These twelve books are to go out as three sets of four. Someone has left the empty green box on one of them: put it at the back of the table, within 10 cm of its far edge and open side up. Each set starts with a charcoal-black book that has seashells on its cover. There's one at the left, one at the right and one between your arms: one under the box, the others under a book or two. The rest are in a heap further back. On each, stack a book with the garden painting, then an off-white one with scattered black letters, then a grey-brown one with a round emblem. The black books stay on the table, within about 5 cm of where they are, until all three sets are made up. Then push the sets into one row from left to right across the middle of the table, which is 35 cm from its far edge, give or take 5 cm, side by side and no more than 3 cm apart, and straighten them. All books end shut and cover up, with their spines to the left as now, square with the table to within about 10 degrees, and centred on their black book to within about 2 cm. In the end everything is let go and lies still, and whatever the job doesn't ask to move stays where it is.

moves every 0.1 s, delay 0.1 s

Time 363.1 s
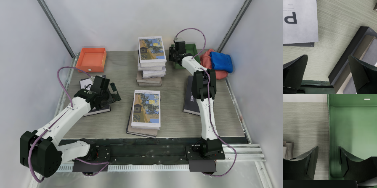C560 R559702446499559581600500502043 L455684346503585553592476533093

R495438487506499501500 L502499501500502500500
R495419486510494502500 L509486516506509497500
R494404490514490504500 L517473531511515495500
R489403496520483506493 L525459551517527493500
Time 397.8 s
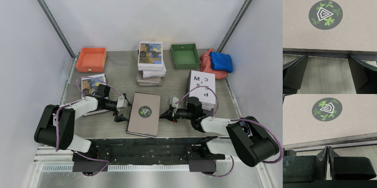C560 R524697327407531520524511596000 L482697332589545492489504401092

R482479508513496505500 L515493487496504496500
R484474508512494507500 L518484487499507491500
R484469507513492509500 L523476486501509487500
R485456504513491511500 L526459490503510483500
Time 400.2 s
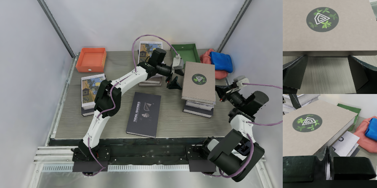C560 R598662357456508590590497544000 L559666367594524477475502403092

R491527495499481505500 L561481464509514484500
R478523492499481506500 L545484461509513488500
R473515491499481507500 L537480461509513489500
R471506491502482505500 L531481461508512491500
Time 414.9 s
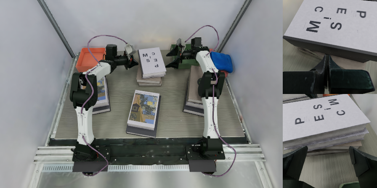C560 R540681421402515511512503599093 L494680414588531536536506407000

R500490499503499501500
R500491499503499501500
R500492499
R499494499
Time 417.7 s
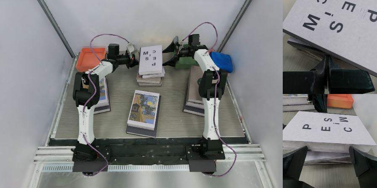C560 R531669416401512506505490599093 L495682416587533538539503408000

R420457450501484501500 L493398448519509488500
R412472448500486499500 L480405446520508488500
R407484449499487497500 L471412448521507490500
R403496449498489496500 L465426450520506491500
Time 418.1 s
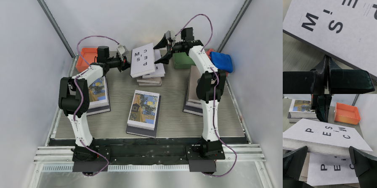C560 R514654406401511496494485599093 L481674404584533544546500411000

R401501449497490496500 L462436453520505492500
R402514449495491495500 L462443454520504492500
R402523450493491495500 L463446454520504493500
R403524449494491496500 L464448455521504493500
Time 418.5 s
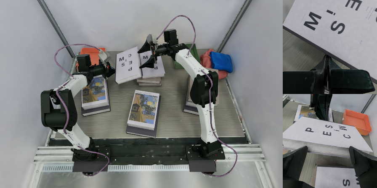C560 R491653396402514489486485598093 L458672391577533554558497419000

R404525448494492497500 L464451456521504494500
R404521447495492499500 L464456456520503494500
R404517447496493501500 L464460456520502495500
R405520446496493502500 L465466458519501496500
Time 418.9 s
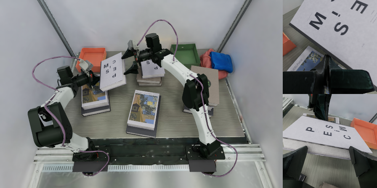C560 R469653385403515483481484597093 L436672379567530568572496430000

R406523445496494503500 L466472459519501496500
R415533450497495502500 L474488466515503496500
R426538466500499503500 L482507470509504493500
R447544487504504502500 L498521479502506493500
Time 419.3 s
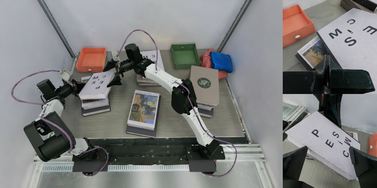C560 R446658366406513469467491594093 L415672369554523581583503444000

R460549497505506501500 L504529487497505494500
R481542508503506499500 L498524494495500497500
R494534519502508499500 L495519496494497499500
R500533523500508498500 L494518497494496500500
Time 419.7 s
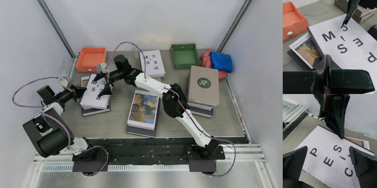C560 R434667358407513467465488593093 L416677365561519577579497439000

R501534522500508497500 L492521497493495501500
R502540521499508496500 L489525498493493501500
R503547520497508494500 L487529499493491502500
R511548526496508493500 L476530501492487505500
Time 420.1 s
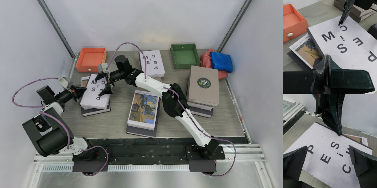C560 R434670361406514469467488594093 L416677366562518577578500437000

R518548531495509493500 L466532503491482508500
R533538538494508492500 L451525502491474511514
R546529541492506492500 L438517501491468514505
R554509541494504494494 L443498503492467513507
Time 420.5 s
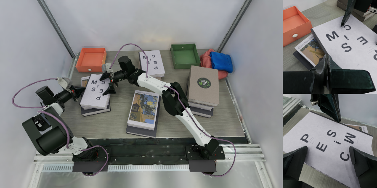C560 R438676366405516472470492595093 L414677366560517578579504438001

R560497540495505495494 L457478504494472511500
R564490543495508496485 L494450515499488510513
R564481543497510498489 L516434525503498508511
R565473542497511500481 L540445540501512505519
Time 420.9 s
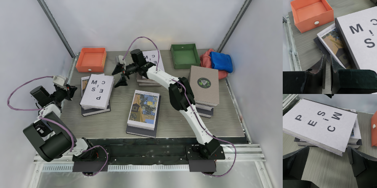C560 R457677381405518476475499597081 L402673369536527589590513459012

R565471541497511501488 L554467545497521501512
R567473539497511501481 L562490548492525498519
R569477538496512501488 L566504548490527497512
R571483536495512501481 L571508543491528497519
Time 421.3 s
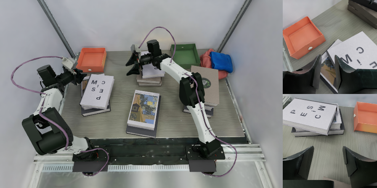C560 R477669395402516487487501599060 L419662385555528578578515440033

R571487534495512501488 L573504542493529497512
R571489532495512501481 L574503539495529497519
R572492530495513501488 L575505537496528497512
R572504529493513501481 L576510532496527497519
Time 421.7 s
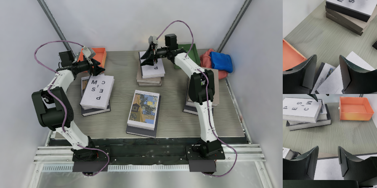C560 R500666407401514500500503600038 L443667400577532556557507418055

R572516529491513501488 L577513529496527496512
R571523528492513501481 L577514526497526496519
R570529527493513500488 L577514523498525495511
R563540524493512499487 L571514518499522495516
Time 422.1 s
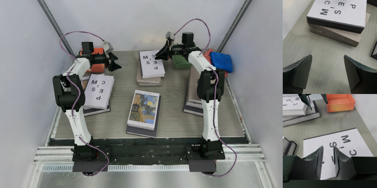C560 R523666417402513513514507599016 L467674412590531532533502406077

R556547522494511499494 L566512514500519496509
R539558518493511496490 L551515510500513500510
R525564515492511494500 L538517509501507504500
R503561508492507493500 L526517504501503506500
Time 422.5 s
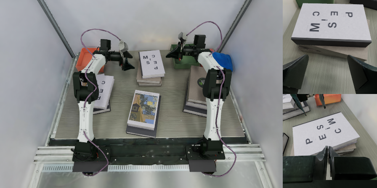C560 R540673423404514523525510596000 L487682418595529515515502401091

R487556504494505492500 L519518503501500508500
R484546502495503493500 L514513501500498507500
R484540500495502494500 L512507501500498506500
R491533501496502495500 L507501501501498504500
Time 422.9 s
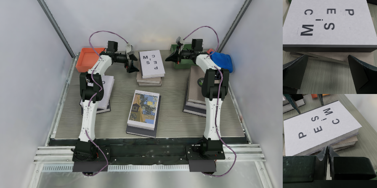C560 R538681424405519525528512595000 L494688418594533512512501401092

R499531503496503496500 L503499502501498503500
R503529503494504497500 L495502502499498501500
R503528502492504498500 L489505501498498500500
R503527502492504498500 L489505501
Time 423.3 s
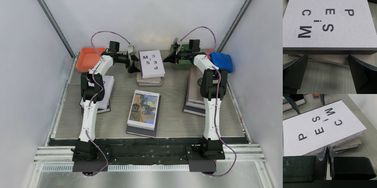C560 R536682423405520524527511596000 L495689417593534512512502401092

R503527502493504498500 L493504500
R503527502493504498500 L494499501
R503527502493504498500 L497497501
R503527502493504498500 L498497501
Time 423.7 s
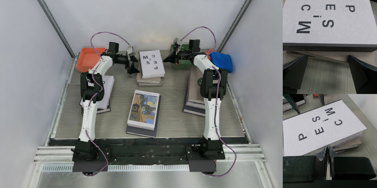C560 R536682423405520524527512596000 L494690417593535512513500401092

R503527502493504498500 L498497501
R503525502494504498500 L498497501
R502519502496503498500 L498496501
R501508502 L498496501
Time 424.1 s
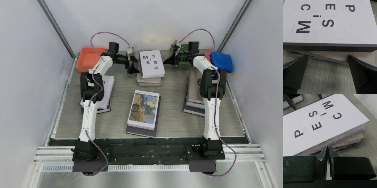C560 R537688423406523525530517594000 L494691417593535512513500401092

R500498503 L498496501
R500495502 L498496501
R500495502 L498497501
R500495502 L498497501
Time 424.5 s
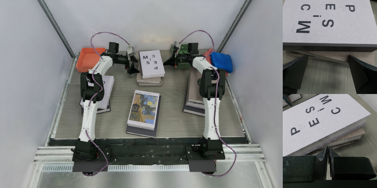C560 R537690423407524526531518593000 L494691417593535512513500401092

R500495502 L498497501
R500495502 L498497501
R500495502 L498497501
R500495502 L498497501
R500495502 L499497500
R500495502 L500497500
R500495502 L501497499
R500495501 L501497499
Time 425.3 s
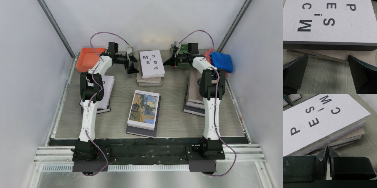C560 R537690423407524526531518593000 L493691417593535512513500401092

R500495501 L501496499
R497497500 L507498498499500500500
R494499500500499500500 L514500497498500501500
R486498497500497500500 L521497498500501500500
R477496493500495501500 L524495500502501500500
R466495486499492502500 L533492495504504498500
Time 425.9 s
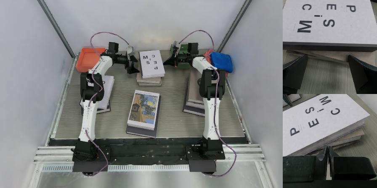C560 R536690423407524526531517594000 L495690417593534512513499401092

R458494480498489504500 L539490490505507497500
R458489476498487505500 L539485488506508495500
R451484471498483507500 L546479483507511494500
R450463468502483508500 L546457477510513492500
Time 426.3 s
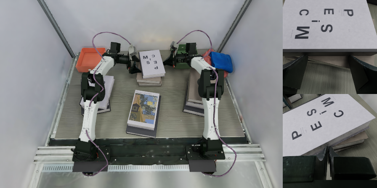C560 R534690423406524526530517594000 L497690417594533511512499401092

R449441465506483508500 L546435472513515491500
R449427460508484508500 L545423465514517490500
R450414455511485508500 L543412458515518490500
R450408442513485507500 L539406446516519490500
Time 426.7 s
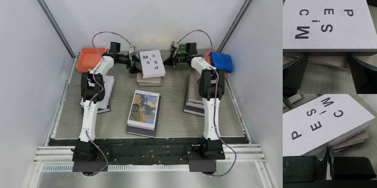C560 R534688422407525527531517593000 L497688416594533511512499401092

R450408431513485507500 L535408435515520490500
R451422415511485507500 L531421420512521491500
R453435407510486506500 L528434413510521492500
R456449402508486506500 L526448407508522492500
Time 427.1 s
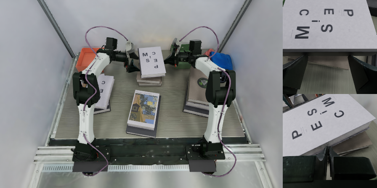C560 R533673411407523530533512594000 L496673407594532509508504400092

R458456403508486506500 L525455407508521492500
R461460404509486506500 L523460408508521491500
R464462405510486506500 L522463409507521490500
R466464407511486507500 L521465410507521489500
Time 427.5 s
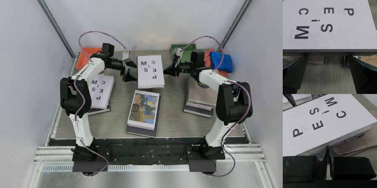C560 R529668384408525531534511593000 L492669382593536501501502400092

R468466409511487507500 L519467410507521488500
R469470411511487508500 L517471411507521487500
R471473413512488508500 L516473412506520486500
R472479420512488508500 L515479417506520486500
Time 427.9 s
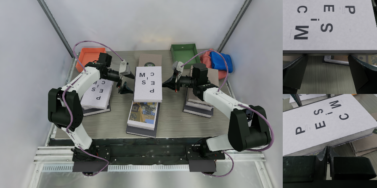C560 R526666359408523530533508594000 L488669361592538494493503400092

R473485426513488507500 L515485421505519485500
R474496443513487506500 L517494439506518485500
R476506457512488504500 L519502452506517485500
R479512476509489502500 L521505469503515486500
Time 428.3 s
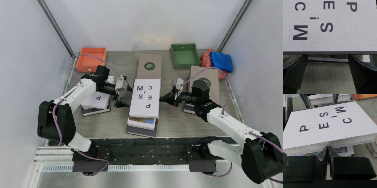C560 R521668339406520526527504596000 L485674343591540488486503401092

R481513488507490501500 L522505480501512487500
R484503497508492502500 L522495485500511488500
R485495499510493503500 L522489486499510488500
R486490499512494504500 L522485487501509487500
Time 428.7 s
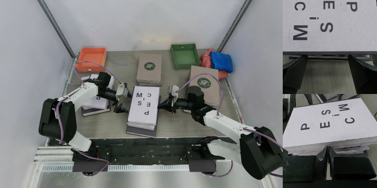C560 R520678334406526522525509596000 L483683340589543485483501401092

R487490499512494505500 L522486489502508487500
R489495498510494504500 L520491490502507489500
R490499498508495503500 L518495492501507490500
R497501494503494503500 L509497493500504494500
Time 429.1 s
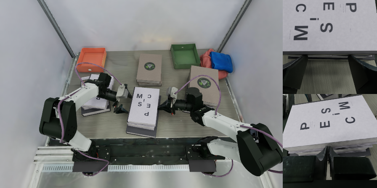C560 R520682334406528522525510596000 L483685340589543485483502402092

R503503490499493503500 L500501494498502498500
R512494486497493506514 L488494499499497498500
R521488482494493508506 L476486503501493498500
R519467486497495509512 L464470516502485496488
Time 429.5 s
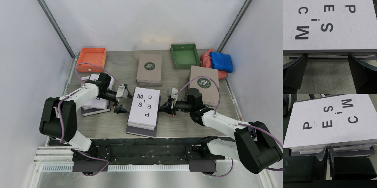C560 R521684333405527519523513596005 L482685341589543487483504401092

R509447490500495509500 L458455524502479495488
R483442501504494507521 L454443533505474492477
R463442515505494504515 L452436541508471490485
R443457528506494502524 L447446539506470489476
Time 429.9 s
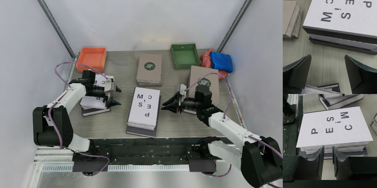C560 R523670333403518517520511597021 L467676350591540511508510401072

R433470538506495500515 L443458536505470490485
R429482545507497500523 L438471533503471490477
R427486548508499501514 L436480530502472491486
R425490547508499502523 L433492526501473491477
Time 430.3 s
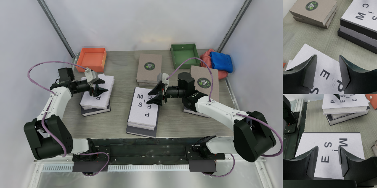C560 R502664342402519508510510599048 L447665362584531544542514410045

R424493545508500503514 L431500524500474491486
R425498543508500504523 L429508521500473493477
R426503541508500504514 L427516520499473495486
R433509537507501504520 L436524514498475496483
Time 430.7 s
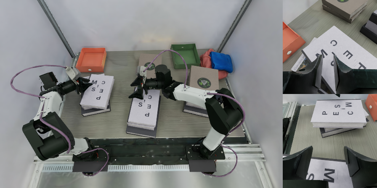C560 R479667354402519505506506600074 L424666369569526568568511427019

R439512534507502504511 L442529510498478497492
R453517525507504501511 L459534505496484499489
R462519518507505498500 L473536501495489501500
R471515509507506497500 L494533498493496501500
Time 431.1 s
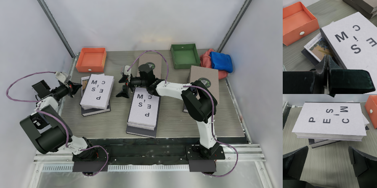C560 R461676363402520505506504600091 L409676370556526579581505441000

R475510505507506497500 L509531495491500499500
R481504502507505498500 L512523496492502499500
R485500502507504499500 L512519497493502499500
R490496505506503500500 L509514498494502500500
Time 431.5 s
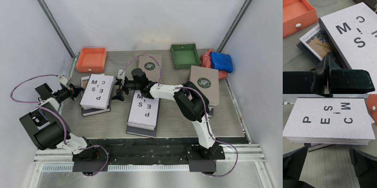C560 R455682362403524509510502600092 L409682369555528578581501442000

R493493506505502501500 L506511498495500500500
R498500504502501500500 L500509497496499500500
R501507499499501499500 L497506497497499499500
R501507499 L497506497
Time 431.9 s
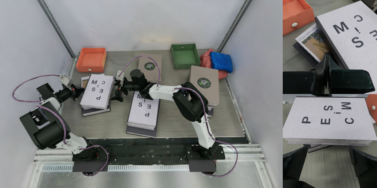C560 R454683362404524510511501599092 L410683369557529577581500441000

R501506500 L499506497
R500506500 L500506498
R500505500 L501505498
R500505500 L501505499
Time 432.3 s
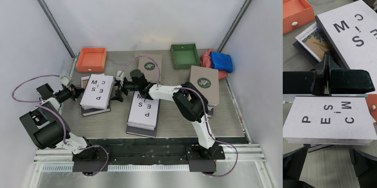C560 R454683362404525510511501599092 L410684369556529577581499441000

R500505500 L501504499
R500505500 L501504498
R500505500 L501504498
R500505500 L501504498
R500504499 L501504499
L501504499
L501504499
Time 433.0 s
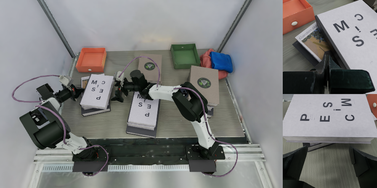C560 R454685362404526511512502599092 L410684369556530577581499441000

R499498500 L501504499
R499497499 L501504499
R499497499 L501504499
R499497499 L500503499
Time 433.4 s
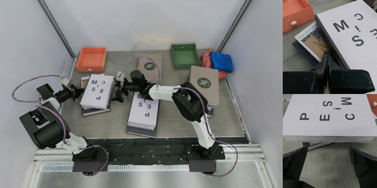C560 R455685362404526511512502599092 L410684368557530577581498441000

R499497500
R498497500
R498496500
R496497500501501501500 L505502500499501501500
